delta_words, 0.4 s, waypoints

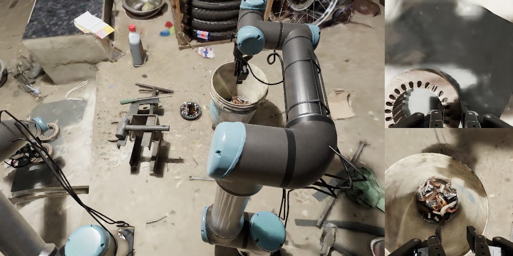R 177 675 700, -1 100 0, 7 0 -100, 43. L -867 1091 551, 0 100 0, -83 0 -56, 27. Camera 1004, -1 83 56, 100 2 0

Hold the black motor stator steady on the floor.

R near 1 tipaway 0 close 1 L right 2 up 27 tipaway 0 open 22
